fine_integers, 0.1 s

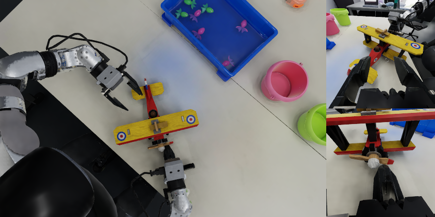R 202 -79 25, 54 77 -34, 81 -58 -2, 0. L 234 76 96, -3 -94 -34, -100 2 1, 49. Camera 192 -68 905, 10 8 -99, 65 -76 0
20152,-7865,2506,-19696,-10000,-13626,0,23366,7622,9641,14436,-14629,9996,4918

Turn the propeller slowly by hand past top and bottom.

20885,-8419,3407,-19706,-9940,-13660,0,23379,7642,9641,14446,-14638,10012,4973
